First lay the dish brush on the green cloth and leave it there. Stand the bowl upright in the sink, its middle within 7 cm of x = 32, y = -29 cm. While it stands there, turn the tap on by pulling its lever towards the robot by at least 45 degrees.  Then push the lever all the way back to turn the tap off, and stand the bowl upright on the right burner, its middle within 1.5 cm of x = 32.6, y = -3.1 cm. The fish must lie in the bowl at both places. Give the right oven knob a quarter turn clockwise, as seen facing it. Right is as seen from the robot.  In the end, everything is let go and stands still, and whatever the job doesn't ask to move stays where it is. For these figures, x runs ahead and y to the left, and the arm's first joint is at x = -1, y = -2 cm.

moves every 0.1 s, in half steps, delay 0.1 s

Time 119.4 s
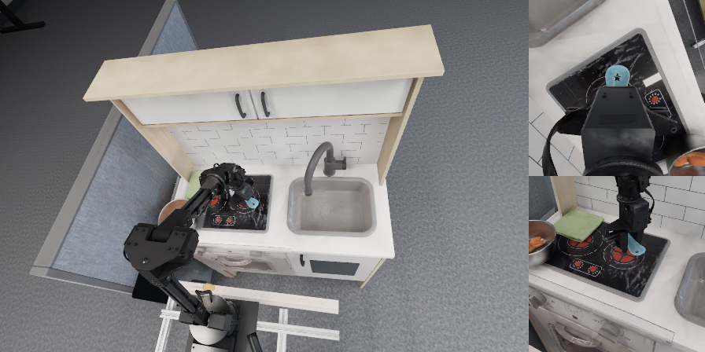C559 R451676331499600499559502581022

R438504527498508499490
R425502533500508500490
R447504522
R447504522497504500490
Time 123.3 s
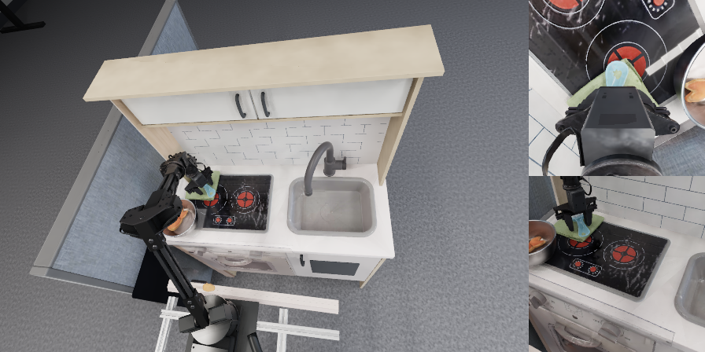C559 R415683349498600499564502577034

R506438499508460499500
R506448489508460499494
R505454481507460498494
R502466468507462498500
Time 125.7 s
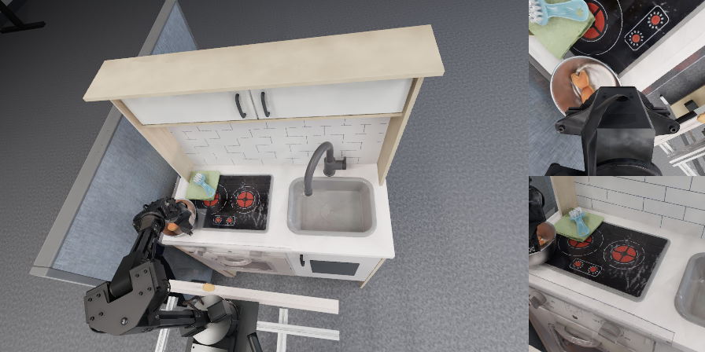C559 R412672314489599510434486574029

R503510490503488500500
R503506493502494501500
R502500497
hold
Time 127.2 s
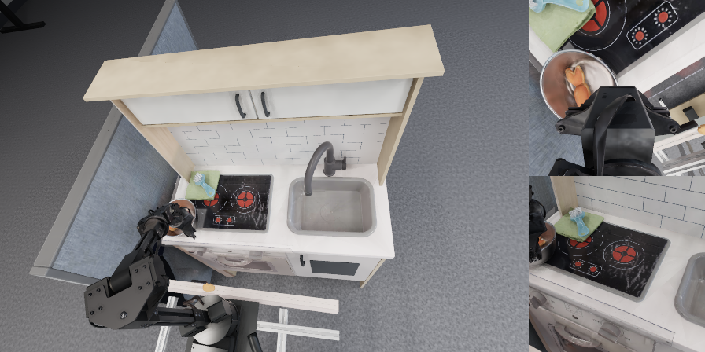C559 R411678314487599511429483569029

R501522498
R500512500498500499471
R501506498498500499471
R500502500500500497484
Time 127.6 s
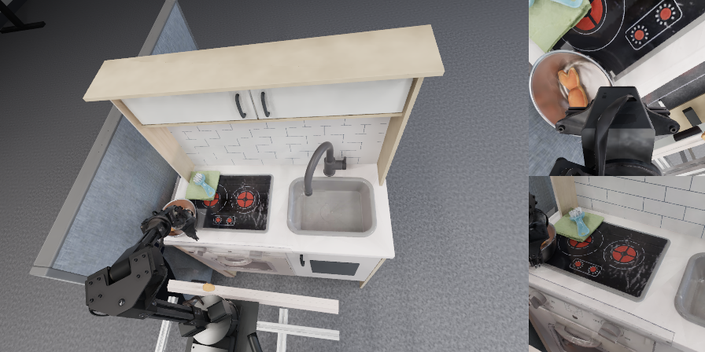C559 R412681313488599510429484569005

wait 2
R504502501
R503482500
R503462500
R500450503
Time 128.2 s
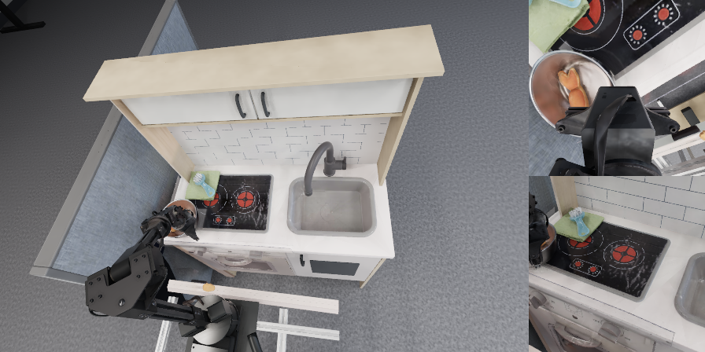C559 R413680311490599506428489569005

R497444507
R493458512507500503496
R496478512507500503496
R495488509
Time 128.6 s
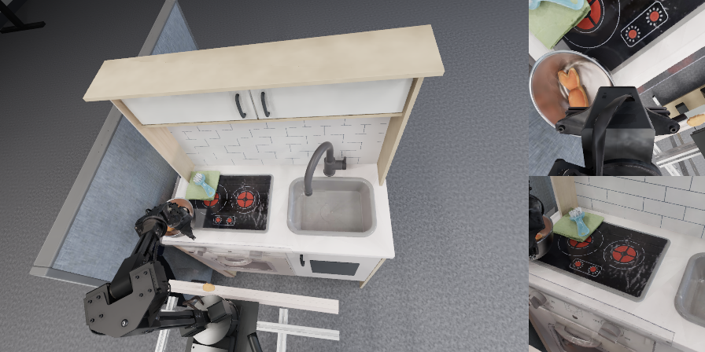C559 R413674311490599507429488569005

R497490507
R495490509
R497490507
R497490507
R498494503
hold
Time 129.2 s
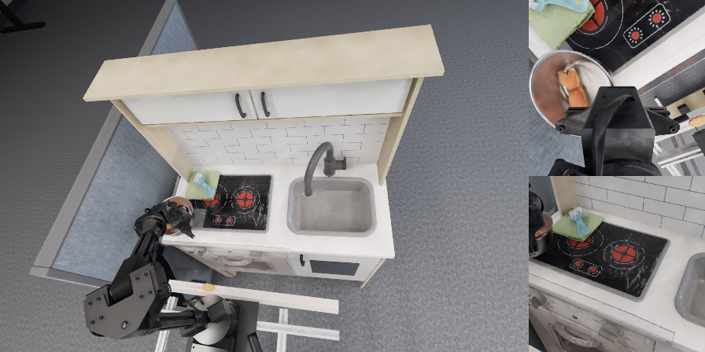C559 R412673312489599509429486569005

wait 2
R518500497500510500496
R533500493500520500496
R555502485500530500496
R573506479498538499496
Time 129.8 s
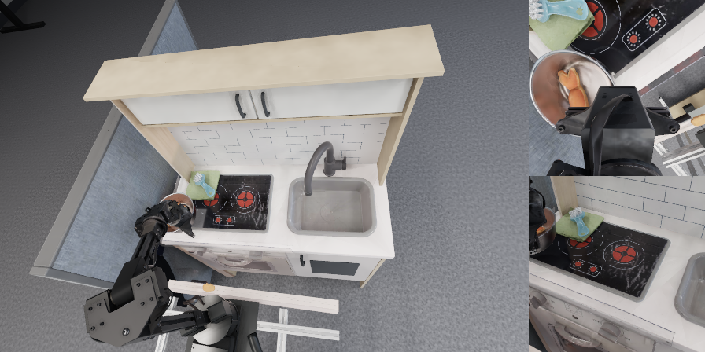C559 R416671312489599511436484575005

R580506477498542499496
R577506477497542500496
R576504479497542500496
R577504480498542499496
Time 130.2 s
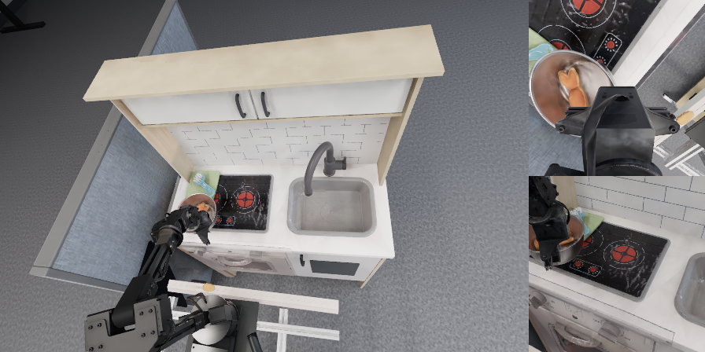C559 R430671309492599513459485590005

R577506477498542499496
R577506474497544500496
R577506474497544500496
R576506476498544499496
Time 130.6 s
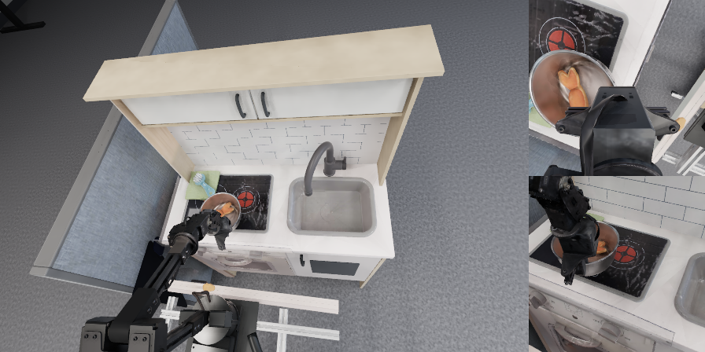C559 R444671305496599516486484598005

R575508473497544500496
R574506475497542500496
R573506476497542500496
R570508477497542500496
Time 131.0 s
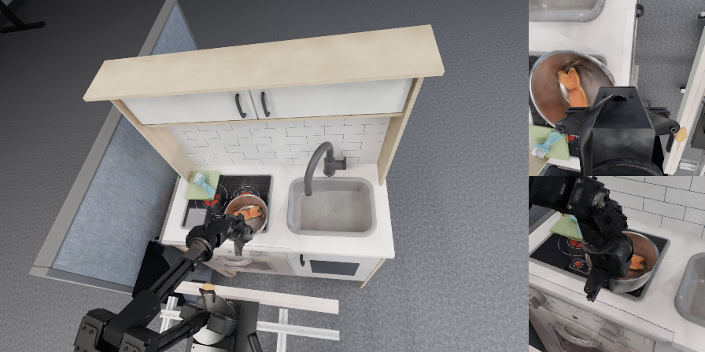C559 R458671301501599516514484598005

R567510477497542500496
R568508482499544502496
R574504487500542500496
R578506488499540502496
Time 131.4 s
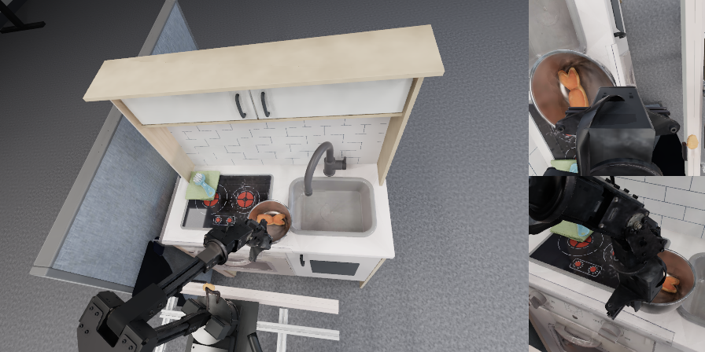C559 R470672297504599513540486590005

R552506493500526500496
R551508494499526502496
R562508496499532502496
R551506494497526500496
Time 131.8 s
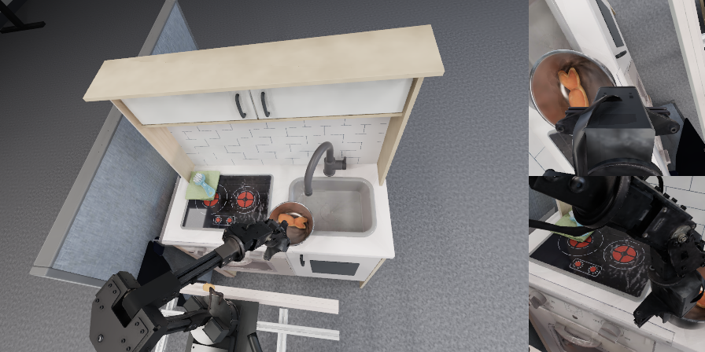C559 R481673297507599513558485580005

R545508498497526500496
R555510505499534502496
R566510520500536500496
R564512528499532502496
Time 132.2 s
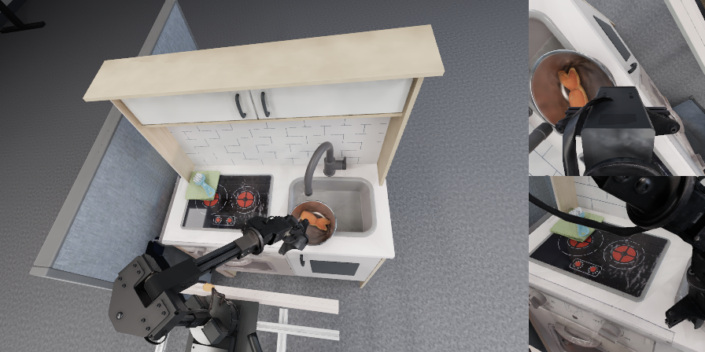C559 R492673299511599512574484565005

R552512544498520503496
R546514552496514502496
R541514558497510500496
R524512540
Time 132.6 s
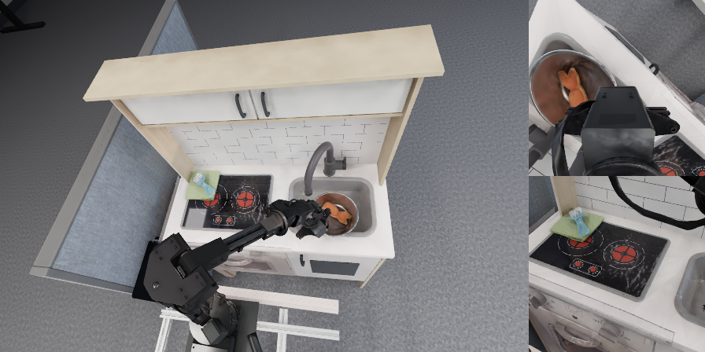C559 R503674308512599509583485553005

R518520542499504502496
R522526553498508503496
R525528561497508500496
R511552537
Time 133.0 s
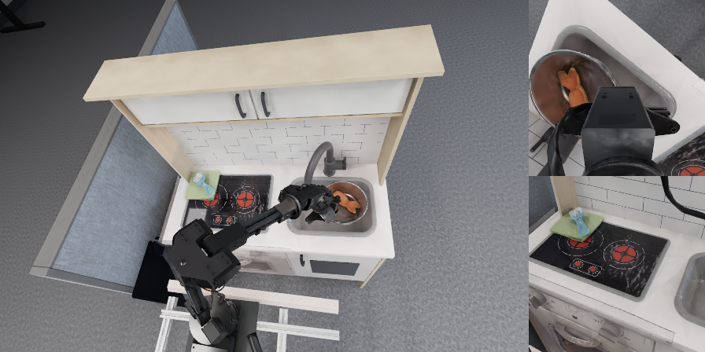C559 R508677318513599509586485548005

R500572516
R499570504
R496562499
R495554496
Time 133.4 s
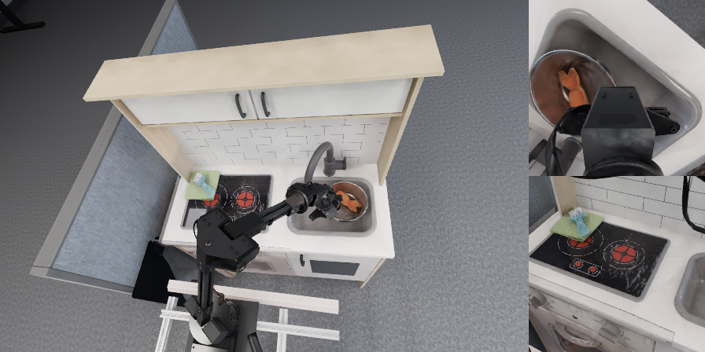C559 R509688320513599508586485548005

R495546496
R494540495
R494532495
R494526495
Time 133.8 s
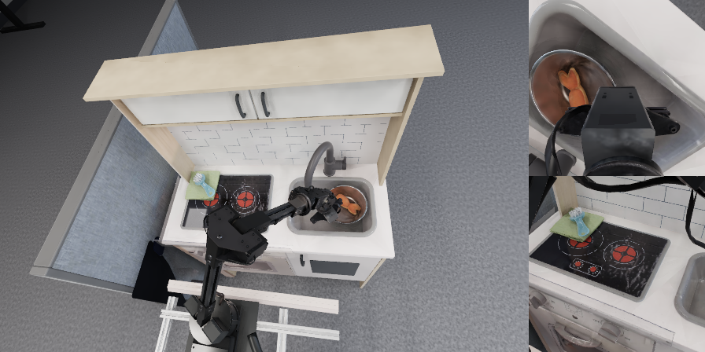C559 R510694321513599508586485548005

R494524495
R494524495
R492524494
R494524495
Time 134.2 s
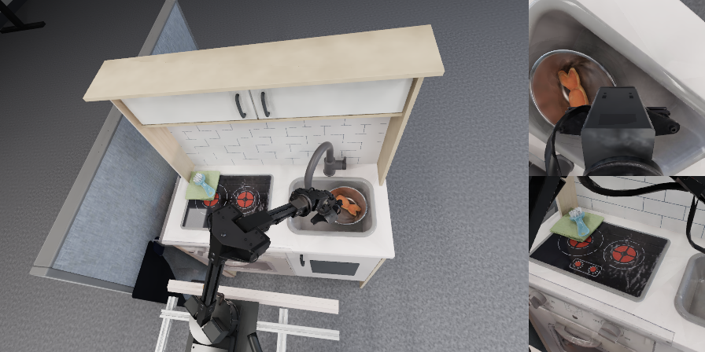C559 R510696321514599509586484548005

R492524494
R492518494498498503522
R492512494498498503522
R494510495499500502517
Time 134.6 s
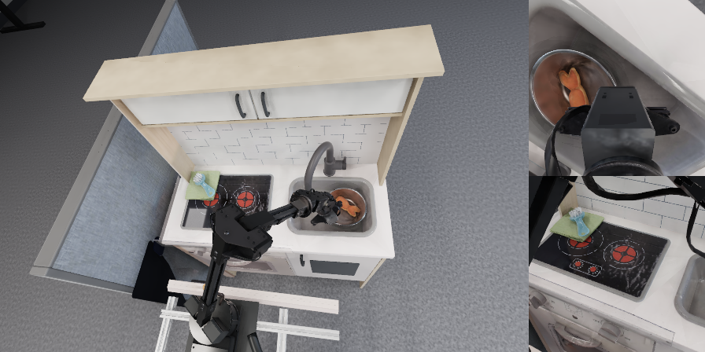C559 R510697321513599508586484548023

R494510495
R492510494
R494510495
R495506496
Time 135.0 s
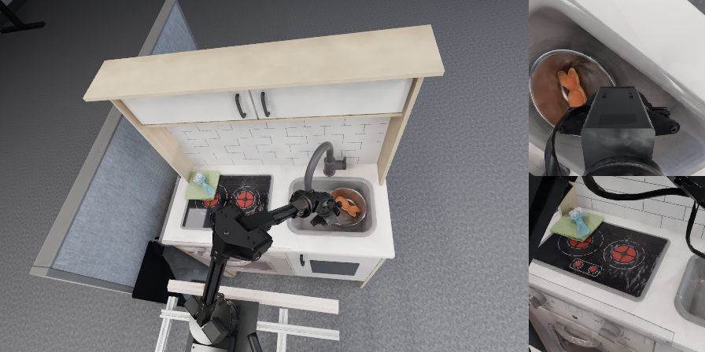C559 R510698321513599508586484548026

R497504498
hold
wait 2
R499484502506504502500
R497468500512510504500
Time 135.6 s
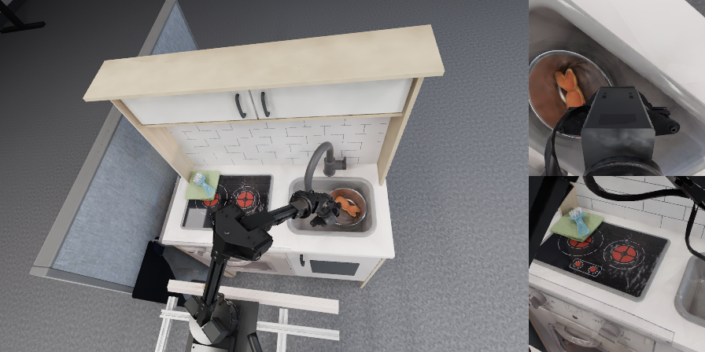C559 R509698320512599508587485547026

R496446499520518511500
R500424503527522511500
R511424509528524512508
R523432513528524512508
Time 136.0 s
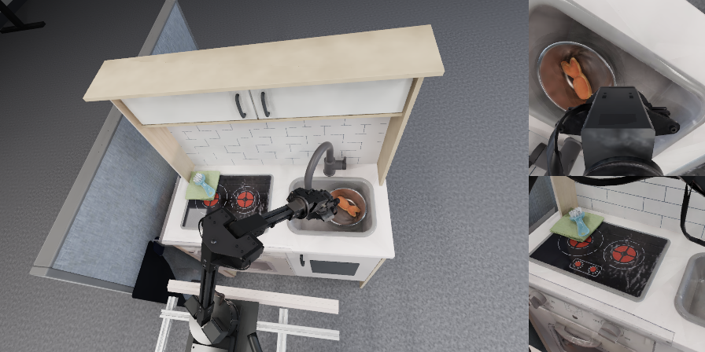C559 R507688323506597523593486534029

R536444526527524511505
R548444539528524510500
R551450546530524511500
R547456547528524512500
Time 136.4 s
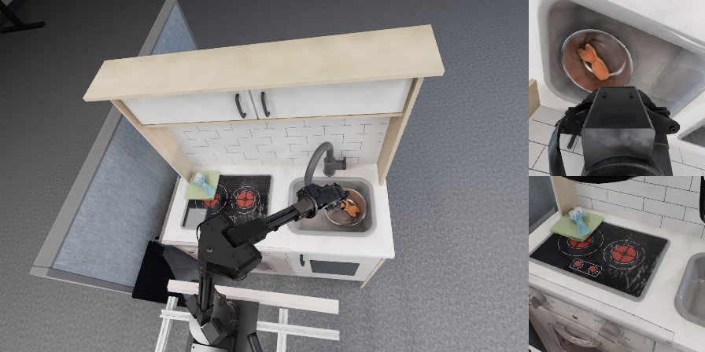C559 R513677331503591541598489518034

R540464550528524512500
R533464555527524511500
R523468562526522513500
R514472562527520511500
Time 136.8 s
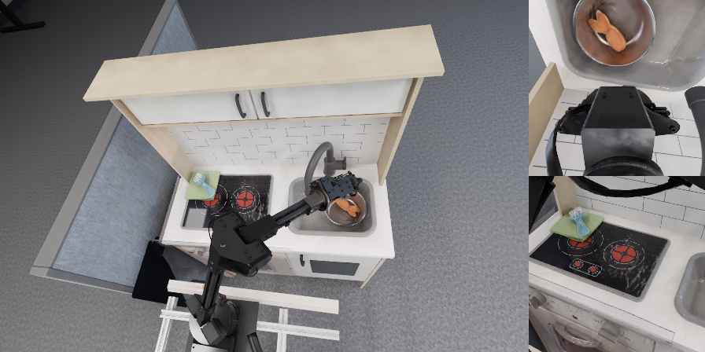C559 R519671341504583556600496498034

R506482543518512507500
R505496535511508506500
R503502541510506503500
R503502541510504503500
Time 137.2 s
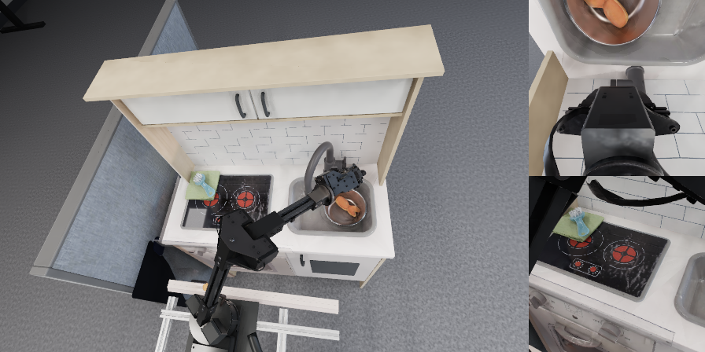C559 R521671348505578563600501490034

R500500526506502502500
R503502518
R505504517
R503506518
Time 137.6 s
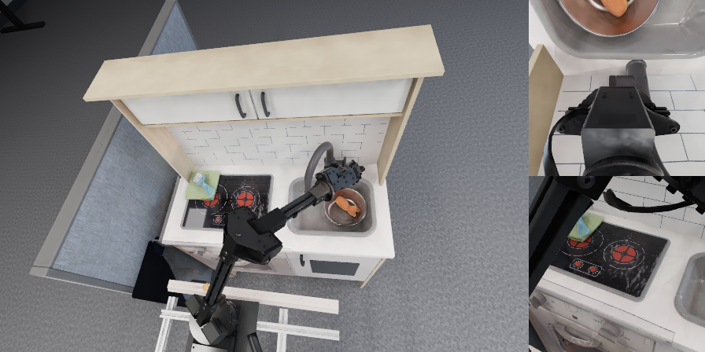C559 R522673351505577564599502490034

R499506517
R499504517
R502502517
R503502515
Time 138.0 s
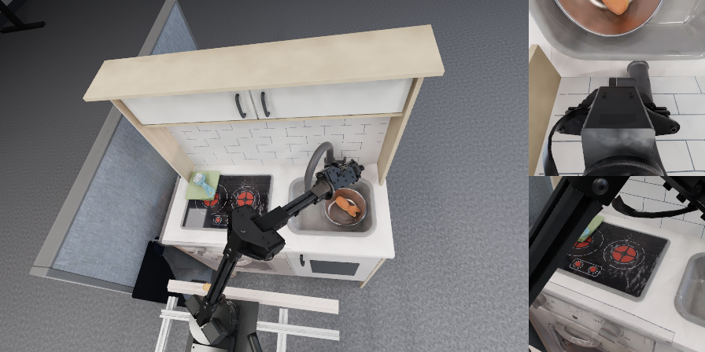C559 R522675353505577564599502489034

R500500513503500500466
R498500509502500501466
R497496507502500501480
R494492508502498501494
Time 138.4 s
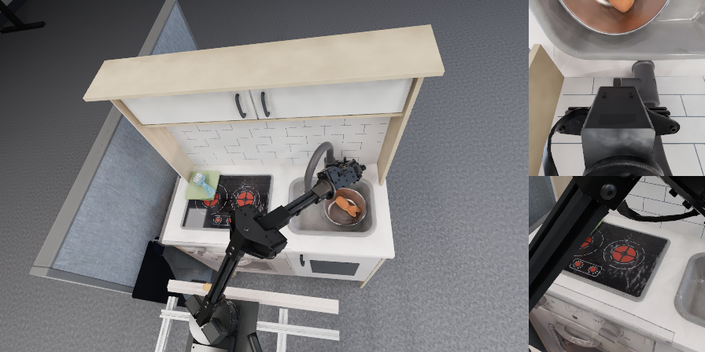C559 R523676354507576564599501488007

R495494506502498501494
R495494506502498501494
R495494506
R495496506
R496496505
R496496505
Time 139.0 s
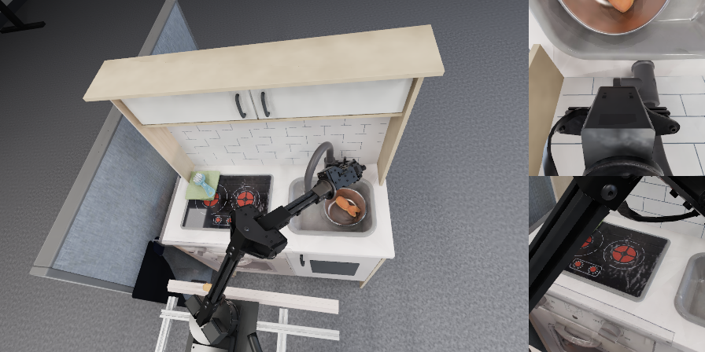C559 R523676354507576564599502488007

R498496503
R498496503
R498498503
hold
R498500499514500498494
R497500498525500497494
R498500493535502497494
R497500490538504497494
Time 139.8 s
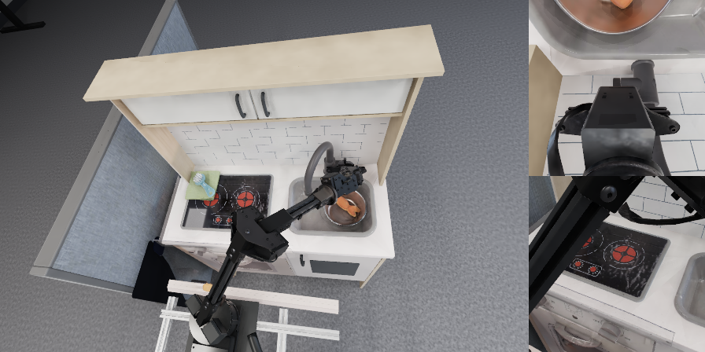C559 R523676354506565576599503489007

R496502489538504497494
R497502490537504496494
R496500489538502497494
R497502488538500497494
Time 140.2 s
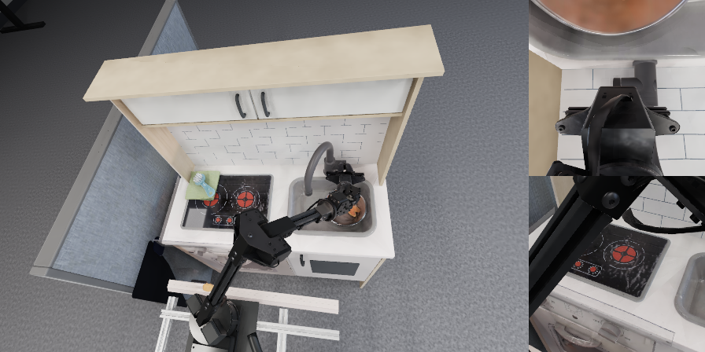C559 R523677353511541590599503486007

R494502488538498497494
R496500486539498496494
R497500488541498494494
R497498488541498494494
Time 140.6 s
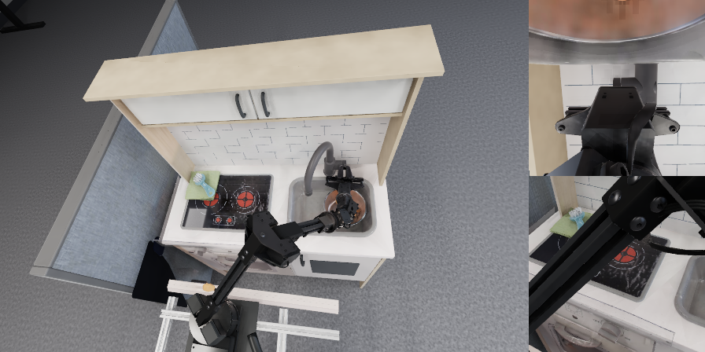C559 R523677353513515598599504486007

R496500486541496494494
R496498486542496492494
R496496486525496494494
R496494489509496495494
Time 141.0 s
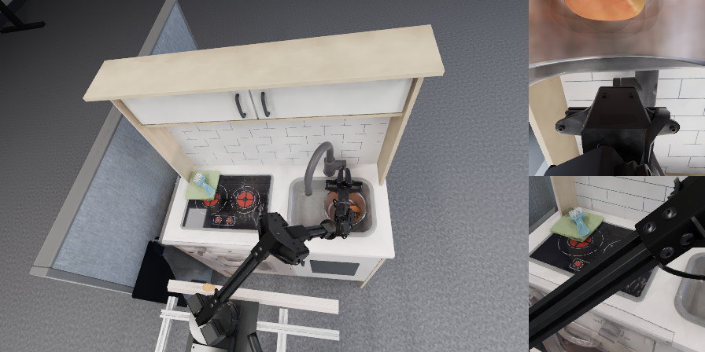C559 R523678353514492599599506486007

R497490490505496494494
R497488490505496494494
R496490489502496494494
R497488490502496494494
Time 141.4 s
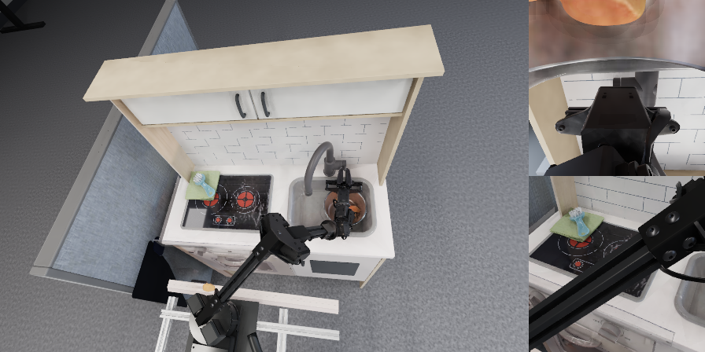C559 R523678353514491599599506486007

R497490490504496495494
R496490489504496495494
R496488492491496495494
R497486495480496497494
R498484496468496498494
R497484498466496498494
R498484499463496498494
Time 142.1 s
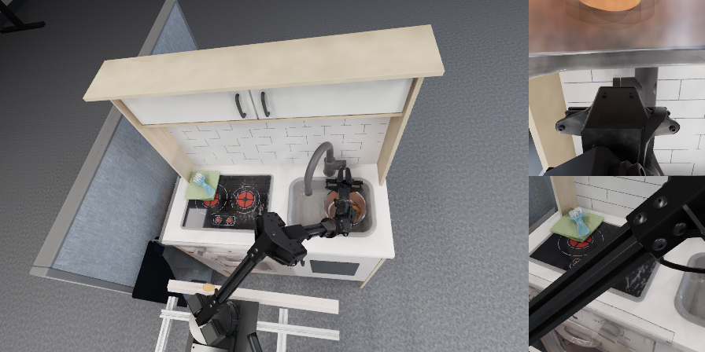C559 R523678353513509599599505487007

R500482500463498498494
R499484502464498497494
R498486503464496497494
R498490503463496498494
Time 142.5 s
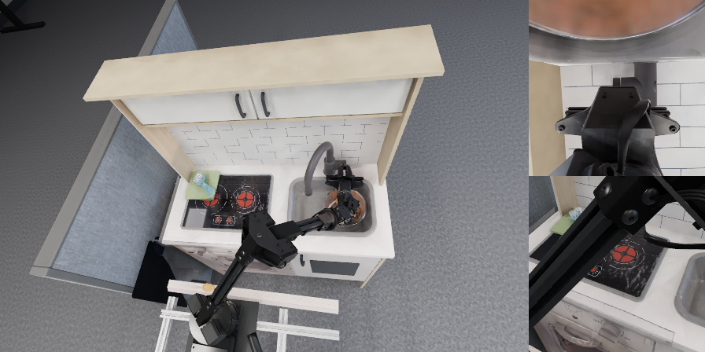C559 R523677353511534593599505486007

R499492504462496500494
R498494506462496500494
R498494506463496498494
R499496507463498498494
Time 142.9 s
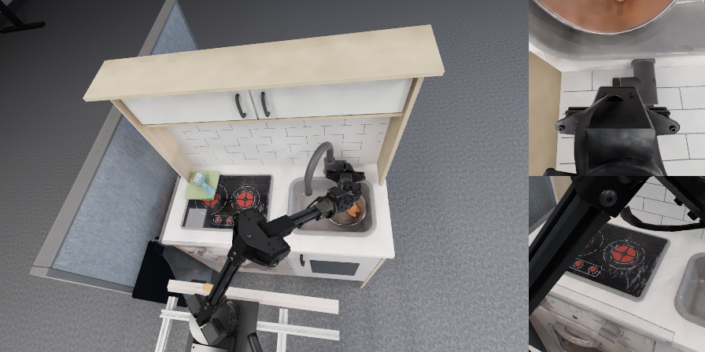C559 R523676354508558581599505486007

R498498509463498498494
R498498509463496498494
R498500509462496500494
R499500507478496498526
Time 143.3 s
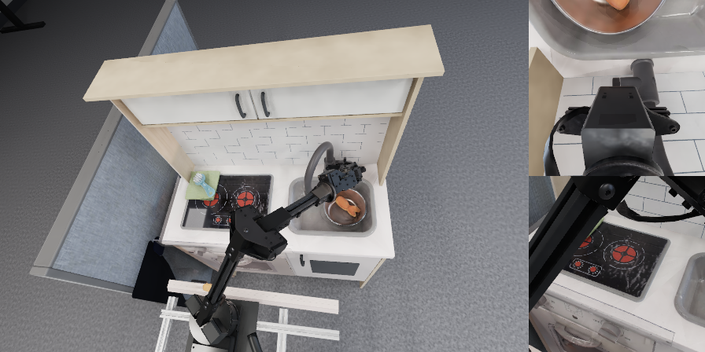C559 R523675354506578562599504486008

R498502506495496496525
R499502502500498497519
R504504495
R502504497
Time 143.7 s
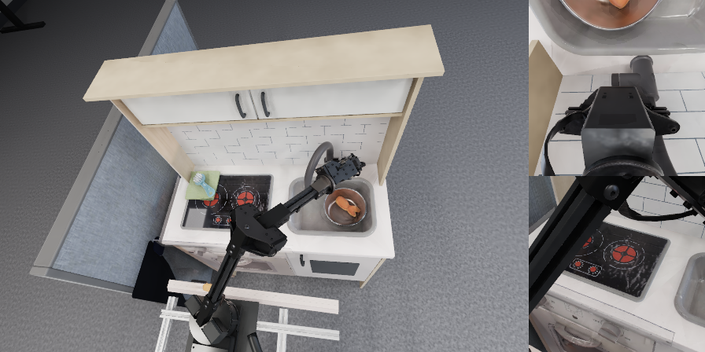C559 R523674355506579561599503487031

R500504497
R500504497
R500504497
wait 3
R502486488
R500474477
R495472458494494498500
R495472442488490493500
R496488428480486489500
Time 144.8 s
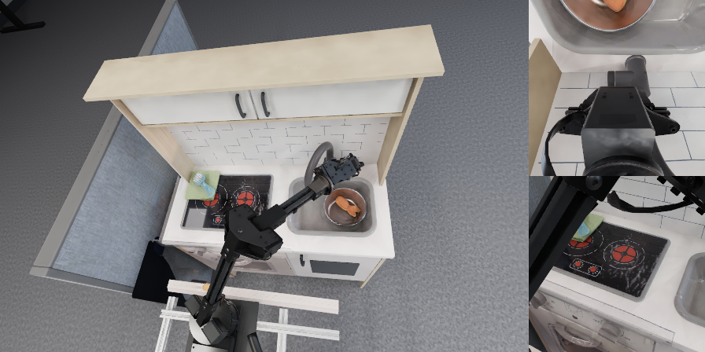C559 R519670351503581559600502492032

R499504425476480486500
R497516423473480486500
R497518423473482486500
R496520428473480486500
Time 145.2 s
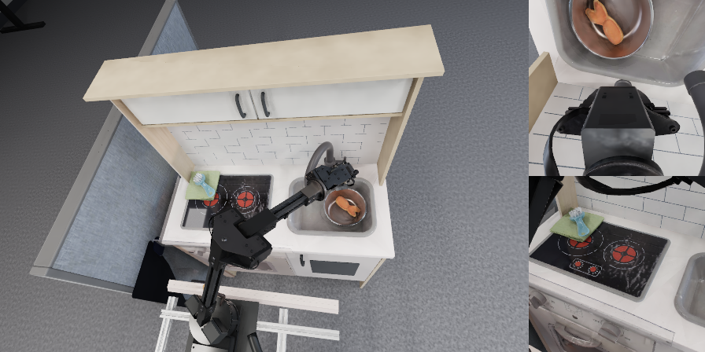C559 R515672339502590544599492511032

R497522433473480486500
R495532439473480486500
R491540444473480486500
R489544456476480486500
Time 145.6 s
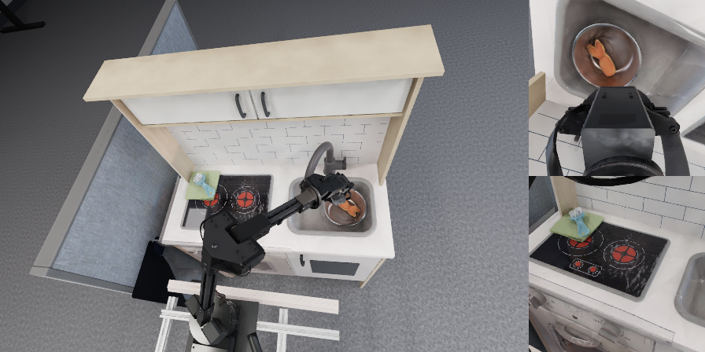C559 R513678327504596526595488529032

R491542467480484489500
R493534474485488490500
R495520483489492494500
R498518486491494495500
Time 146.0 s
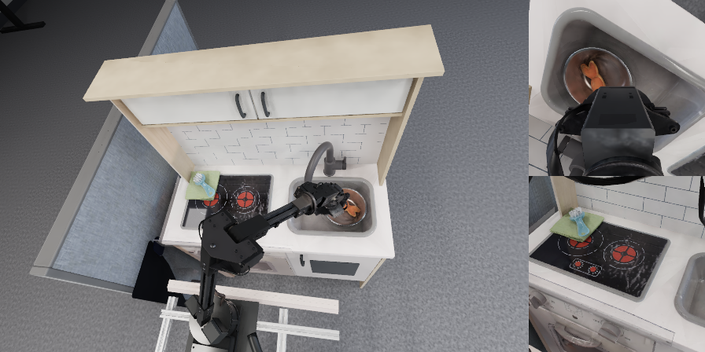C559 R512684323509598517591485539032

R500520484491492495500
R497522485491492495500
R497522485491494495500
R498520486493496497500
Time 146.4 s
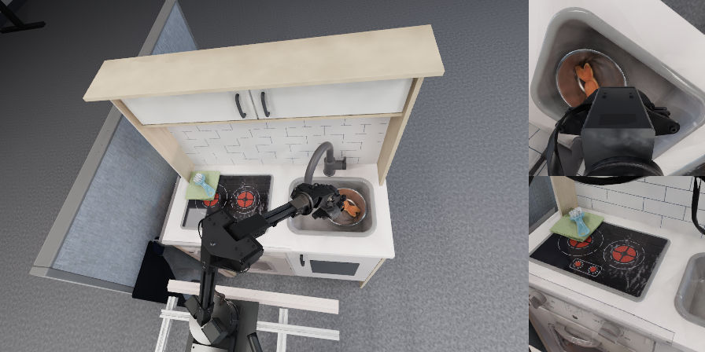C559 R511687321511599512588485545032

R498518486493496497500
R501518486493496497500
R500516487494496498500
R502512491
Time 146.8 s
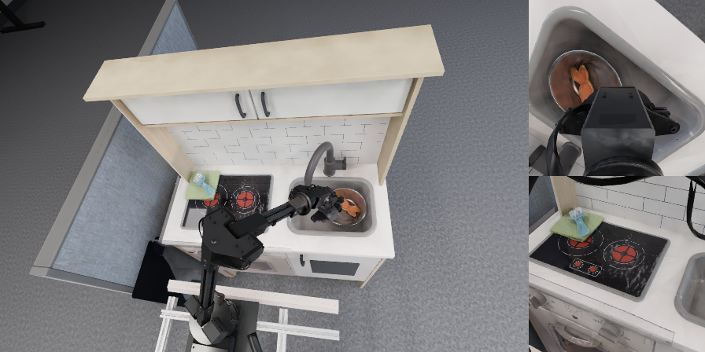C559 R510689320512599509586485549032

R505508491
R505506491
R505504491
R505504491
R506504492
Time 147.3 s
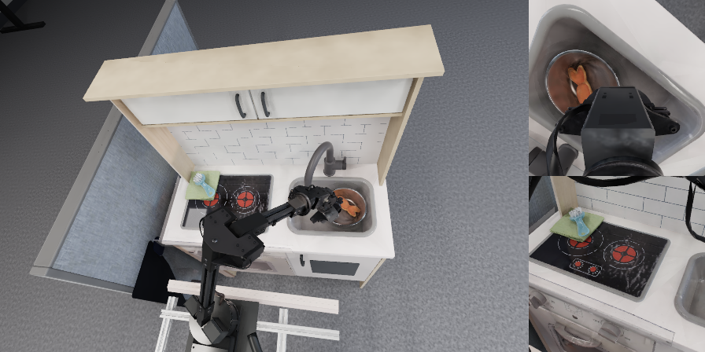C559 R510690320512599508586485549032

R503504493
R504502495
R504500495
R501500498
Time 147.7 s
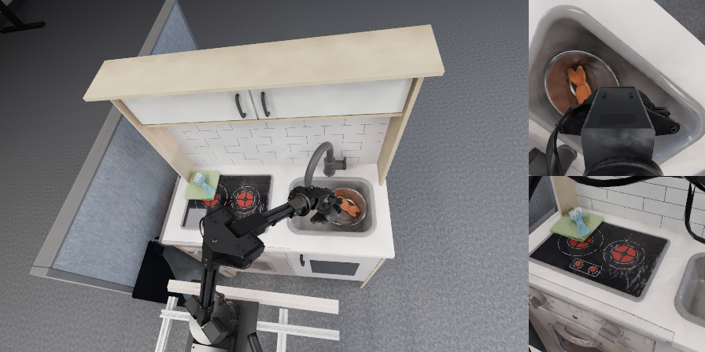C559 R510690320512599508585485550032

hold
R501512498
R501524498
R498534499
R498538499
R500532497
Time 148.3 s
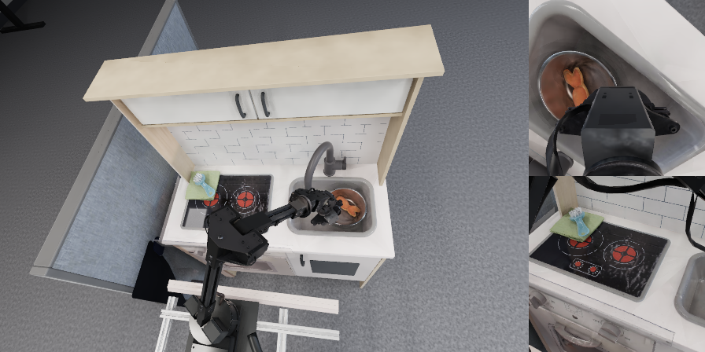C559 R510695320513599508585485550032

R500524497
R500512500500502500469
R500504500500502500469
R500502500500500500482
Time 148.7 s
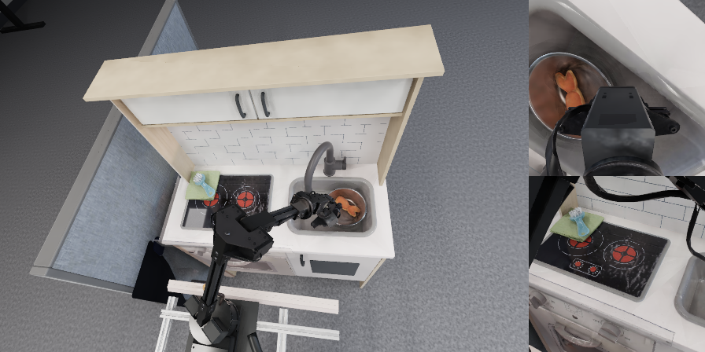C559 R510698320513599508586485549005

hold
hold
hold
R500486500
